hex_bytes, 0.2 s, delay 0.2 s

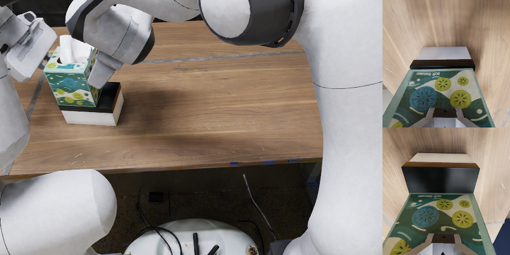R -269 572 688, -59 80 2, -6 -3 -100, 0. L -401 575 711, 58 81 -7, 10 1 99, 0. Camera 745, -1 76 64, 100 1 0

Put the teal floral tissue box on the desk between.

7557FD71D8167EF7FEFFF76B80473F8097F8800FFF
